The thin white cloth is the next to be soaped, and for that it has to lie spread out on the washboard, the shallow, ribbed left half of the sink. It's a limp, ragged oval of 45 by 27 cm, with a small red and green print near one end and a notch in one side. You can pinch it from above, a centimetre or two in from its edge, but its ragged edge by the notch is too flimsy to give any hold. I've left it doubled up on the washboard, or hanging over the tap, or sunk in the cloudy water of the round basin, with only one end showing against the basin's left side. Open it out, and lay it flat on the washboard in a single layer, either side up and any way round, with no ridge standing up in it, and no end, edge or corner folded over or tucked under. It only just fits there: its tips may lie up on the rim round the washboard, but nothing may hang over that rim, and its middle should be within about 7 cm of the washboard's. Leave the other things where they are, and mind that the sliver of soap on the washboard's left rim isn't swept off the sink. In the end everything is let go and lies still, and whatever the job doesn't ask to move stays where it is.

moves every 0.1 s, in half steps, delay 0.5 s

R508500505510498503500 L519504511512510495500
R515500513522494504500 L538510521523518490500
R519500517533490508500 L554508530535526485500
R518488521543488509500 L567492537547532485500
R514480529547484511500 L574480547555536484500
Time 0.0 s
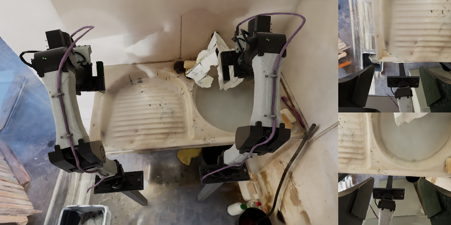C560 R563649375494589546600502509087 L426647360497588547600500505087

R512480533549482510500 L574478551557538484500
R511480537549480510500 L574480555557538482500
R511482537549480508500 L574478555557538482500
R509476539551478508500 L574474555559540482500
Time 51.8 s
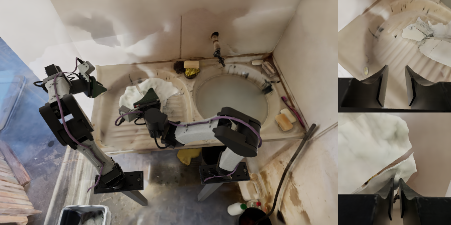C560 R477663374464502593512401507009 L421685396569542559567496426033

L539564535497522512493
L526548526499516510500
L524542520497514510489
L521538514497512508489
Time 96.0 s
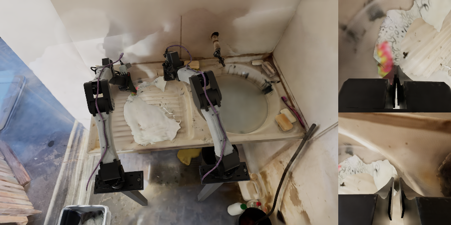C560 R491729448460567562592525532009 L447735426567569529574442466000

R502492504500502500518 L500508530517502507500
R492488503500502506500 L508510527517504507500
R492486507500504506500 L512510525514506505500
R493484509503504508500 L514508523512506505500
R493484509503504508500 L514508523512504505500
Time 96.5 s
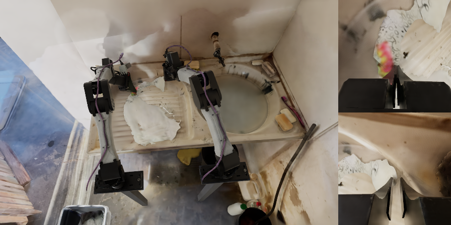C560 R492730448461568562592522533020 L446735426566569530575442466000

R493484511503504508500 L516508523512504503500
R493484511502502506500 L514508523512504503500
R496470502504502506500 L515506515512504503500
R500454496504500506500 L517504509512504503500
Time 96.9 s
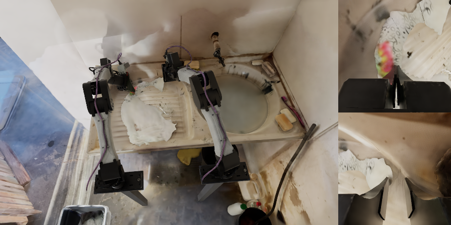C560 R492730447462570561592521533029 L444735427565569532575444466000

R505432488504500504500 L516496505506504502500
R507406483506498504500 L516488501500504500500
R505382480508498503500 L516468497496502496500
R505370480510498503500 L514450493494502496500
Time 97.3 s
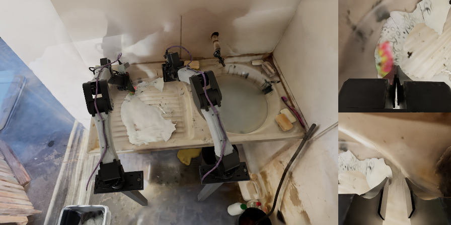C560 R492731447462570561592522532030 L444735427565569532576444466000

R508364477514502503500 L513418483494502494500
R514368473514504501500 L512386477495504492500
R523378464516496499500 L511356463506502496500
R523408482516496499500 L514358473512502495500
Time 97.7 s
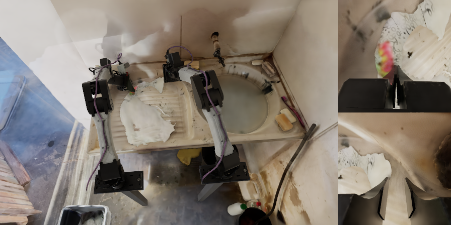C560 R493728443462572559592523531030 L444735427565569533576445465000

R529414480520488497500 L514330471522500498500
R526436496520490495500 L518342501530502496500
R531434488522484492500 L520340495534502498500
R533420488528480494500 L516338493540502501500
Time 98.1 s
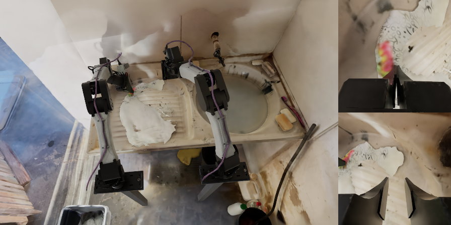C560 R492713435459571558591525533030 L442734423562573528578446469000

R532426496526484494500 L518358499538502497500
R530418498528482496500 L514350505544502501500
R532416496530480496500 L513346507548502502500
R539418483530476494500 L513342487548502504500
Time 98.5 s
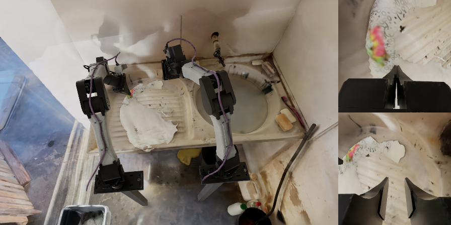C560 R493706429457570556589525538030 L441725414558577525581448471000

R538426495528482496500 L514354505546502501500
R536422499530482496500 L515352509548502502500
R537426491530480494500 L514356501548502502500
R543426481529476492500 L515354481546502505500
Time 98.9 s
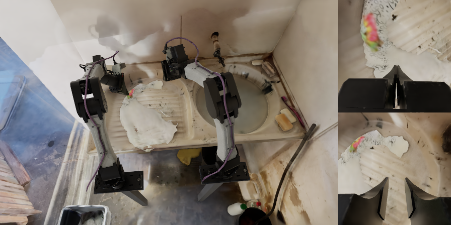C560 R493701423452569554585522547030 L440717407555579528583453470000

R543422479530476494500 L515344483548504504500
R536430493528482496500 L516356501546504503500
R534438496526484494500 L518370503544504501500
R532450496524486494500 L520388499538504499500
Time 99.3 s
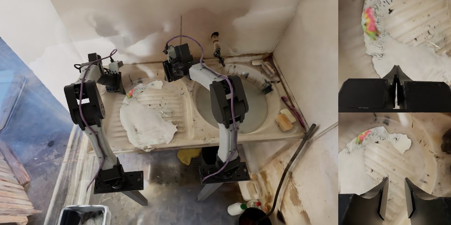C560 R496694418447566553580519557030 L439708402549580534586461467000

R534454496522488494500 L522394494536504497500
R534452498522490494500 L520388501538506497500
R530450504522492496500 L522390502538506497500
R529454506522492496500 L524396502536506495500
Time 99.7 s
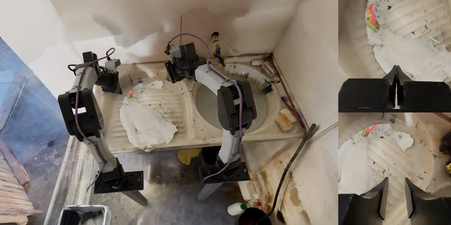C560 R498687412442564551573514567030 L437697396543580541589470464000

R529458506520494497500 L526402500532506496500
R529460506520494497500 L526404502532506494500
R529460506520496497500 L526404500532506494500
R527460508520496497500 L528404498532506494500
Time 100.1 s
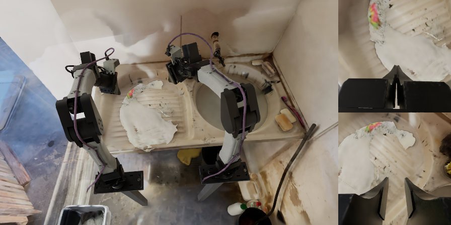C560 R500685409439563548568511572030 L436693393540580544590475464000

R527460512518498497500 L530408500529506492500
R525464516518500499500 L530412504529506492500
R525464518518502499500 L530418504527506490500
R523464518518502499500 L530420504527506490500
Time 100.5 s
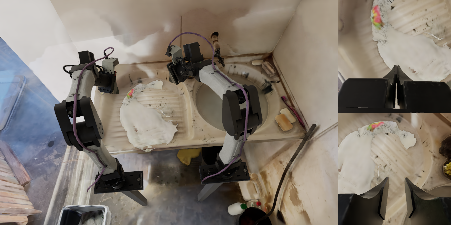C560 R500683407437563547565509575030 L435690392538580547590479463000

R523464518518502499500 L532418506527506490500
R519468517516502499500 L531416508527506490500
R511478513512500499500 L531420508527506490500
R503490512508500499500 L531434508523506488500
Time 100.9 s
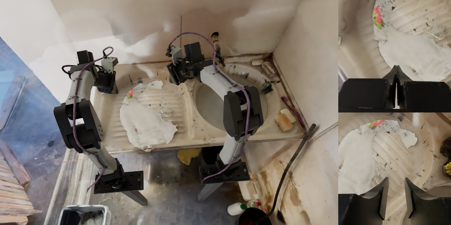C560 R501683406437563546564509576030 L435689391537580548591481463000

R501498510 L527452510517506489500
R501498510 L521472511511506491500
R500500506 L513488511506504494500
R500502504 L505494508
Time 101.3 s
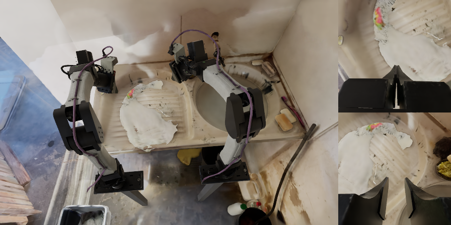C560 R504678407437560549564504577030 L435685390537578551591483462000

R500504502 L500496506
R500504502 L498498506
R500504502 L498498504
R502504500 L498500504
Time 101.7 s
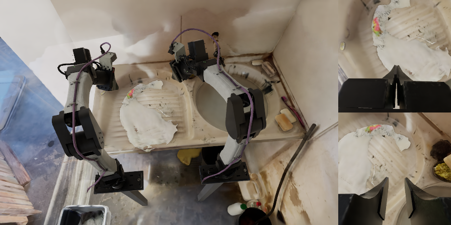C560 R504678408437559550564502577030 L438680391540573555589481459000

R502504500 L498500504
R500504500 L498500502
hold
hold
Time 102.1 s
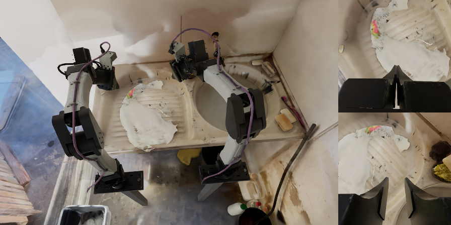C560 R504678408437559551564502577030 L439679391542572556589481458000

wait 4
L506532506500502504500
L515560511501504508500
L523584512501504510500
L525602510497504512500
L521606516499502514500
L516602521501500514500
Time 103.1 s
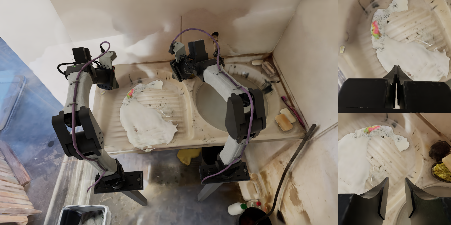C560 R504678409437559551564502577030 L438678392542571557589481458000

L515604519501500514500
L515602519503500514500
L515600519503500516500
L515602517503500516500
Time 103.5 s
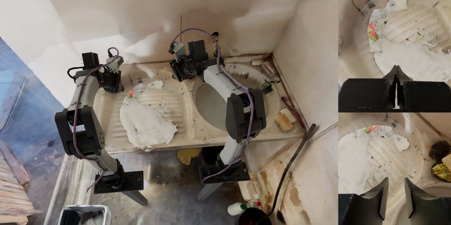C560 R504678409437559551564502577030 L443688393542572556587484454000

L515602517503500516500
L513598515503500516500
L511594513503500514500
L507584510503500512500
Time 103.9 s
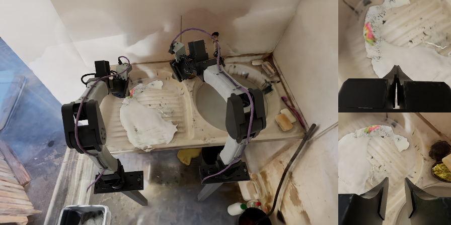C560 R504678409437559551564502577030 L447701396540573555587489451000

L502574506503498512500
L500564500501498510500
L498558496501498508500
L497552492498498506500
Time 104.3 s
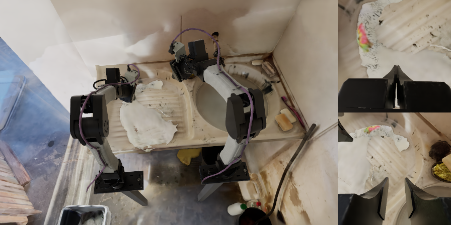C560 R504678409437559551564502577030 L452716399538575555585495448000

L495546488496496506500
L495544486494496504500
L497544484494496504500
L497548480494498504500
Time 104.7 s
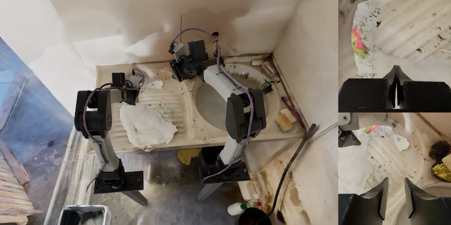C560 R504678409437559551564502577030 L453723401536574556585498447000

L496550478492498505500
L496550478492498505500
L497542480492498505500
L496536478494498504500
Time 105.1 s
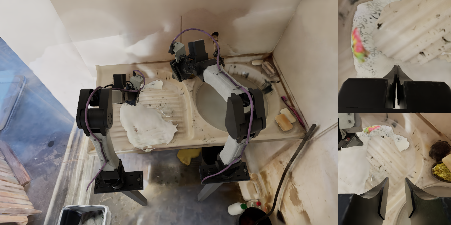C560 R504678409437559551564502577030 L453726403536573558585500448000

L496532478494498504500
L498532476492498505500
L498530476492498505500
L496530476492498505500
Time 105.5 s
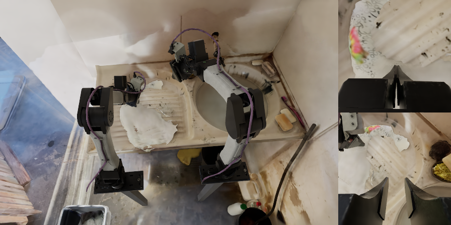C560 R504678409437559551564502577030 L453729403536573558585499448000

L497528480492498505500
L495520486494498502500
L497518486494498502500
L497518484492498503500
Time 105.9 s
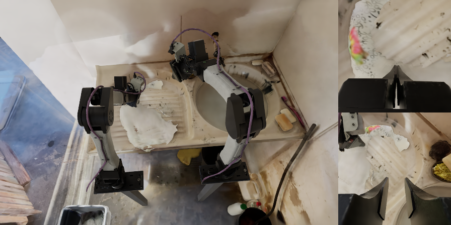C560 R504678409437559551564502577030 L453729403536573558585500448000

L497518484492498503500
L497516484492498501500
L497516484492498501500
L497514486492498501500
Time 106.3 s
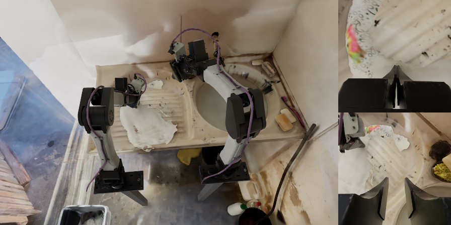C560 R504678409437559551564502577030 L454731402535573558585500448000

L497514486492498501500
L499514486492500501500
L497512486492500501500
L497512488494500500500
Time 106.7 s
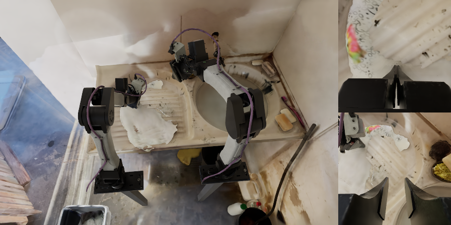C560 R504678409437559551564502577030 L454731402535573559585501448000

L497510488494500500500
L497510488494500500500
L497510488
L499510488
L499510488
L497510488
L499510488
L499510488
L497510488
L498512500
L499512510
L497512518
L497514520494500500500
L497514512492500501500
L498514502492500501500
L498514500492500501500
L496514502492500501500
L497512508492500501500
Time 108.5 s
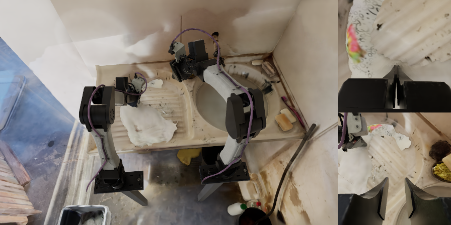C560 R504678409437559551564502577030 L454731405535573559585501448000

L497514508492500501500
L496514502492500501500
L496512496492500501500
L497512492492500501500
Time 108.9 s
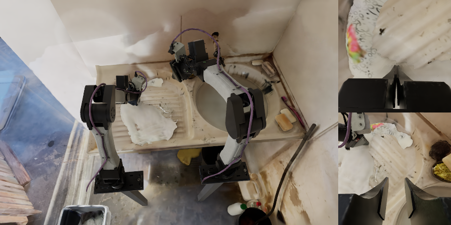C560 R504678409437559551564502577030 L454732408535573559585502448000

L497512492492500501500
L497512492492500501500
L497512492492500501500
L497512492492500501500
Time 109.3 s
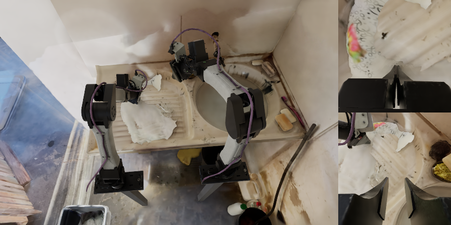C560 R504678409437559551564502577030 L454732410535573559585501448000

L497512492492500501500
L497512492492500501500
L497512492492500501500
L497512492492500501500
L497512492492500501500
L497512492492500501500
L495510486492500501500
L493508480492500501500
L492508475492500501500
L492508469492500501500
L494508468492500501500
L496508468490500501500
L498508470488502501500
L496508468488502501500
L496508470488502501500
L496508470488502501500
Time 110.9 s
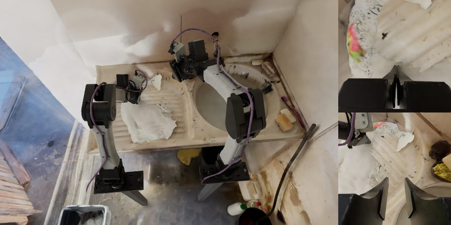C560 R504678409437559551564502577030 L454732410535572560585502448000

L496508470488502501500
L496508470488502501500
L496508470488502501500
L496508470488502501500
L496508468488502501500
L496508468488502501500
L496508470488502501500
L496504470488500501500
L496502470488500501500
L496500470488502501500
L496496470488502501500
L496482470488502501500
L496470470488502501500
L494430466488502501500
L489394465490502501500
L487356461496498500500
L484322471508494499500
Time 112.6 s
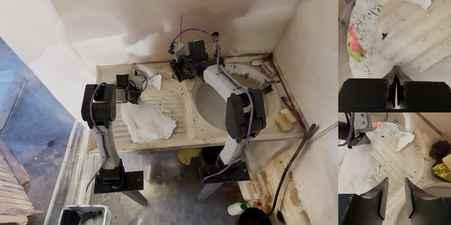C560 R504678409437559551564502577030 L454732410535572560586502448000

L486332507522496498500
L482322507528492496500
L480318495526488496500
L482340503526490496500
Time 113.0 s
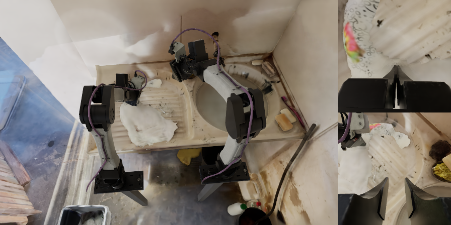C560 R504678409437559551564502577030 L453730402533580551586497449000

L484320501532488496500
L489352517532492496500
L486336501530488496500
L487356513530490498500
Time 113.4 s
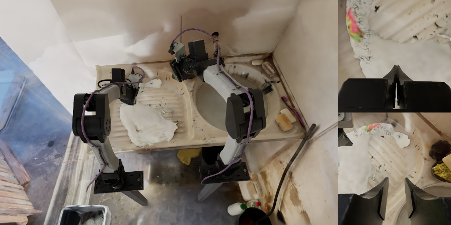C560 R504678409437559551564502577030 L451716393530583547588495452000

L484328499532488498500
L487350509532492498500
L483328493532488496500
L488354503532492496500
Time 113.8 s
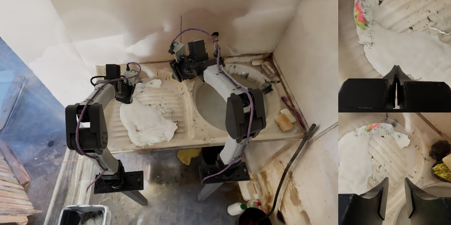C560 R504678409437559551564502577030 L449704388527583548590496456000

L491376509532494496500
L495400516532498498500
L496412522530498498500
L496412526532498498500
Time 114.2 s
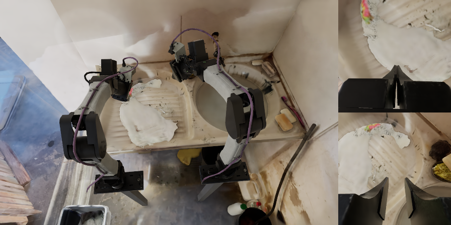C560 R504678409437559551564502577030 L448692383524584549592496461000

L498410530534500498500
L498416528534500498500
L500434522528500496500
L503460518518502497500
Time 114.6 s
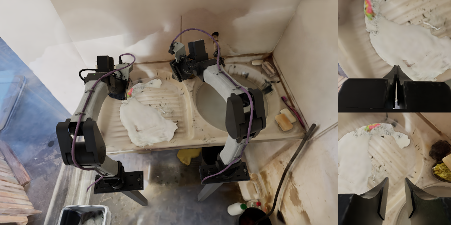C560 R504678409437559551564502577030 L447687381523584549593496463000

L505482518510502497500
L507496514506504498500
L507500510
L506504506
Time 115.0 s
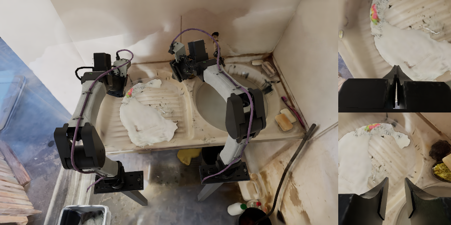C560 R504678409437559551564502577030 L446680382522580556593499465000

L504506502
L502508500
L502508498
L502508498
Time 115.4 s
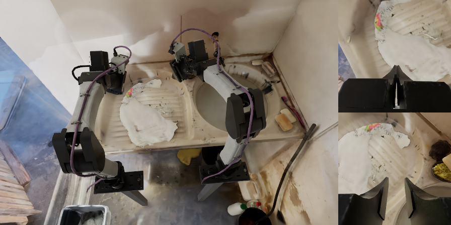C560 R504678409437559551564502577030 L446676384522576561593501465000

L502508498
L502508498
L502508498
L500508498
